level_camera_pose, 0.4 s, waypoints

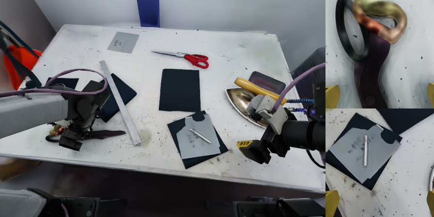R 227 403 154, -45 80 41, 61 -6 79, 94. L -309 522 205, -50 86 12, 21 -1 98, 94. Camera 555, -2 88 48, 100 2 0
R557601288455580541561494579094 L423631301450586512521499598094

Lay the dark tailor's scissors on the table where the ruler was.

L417609295448585509520502598094
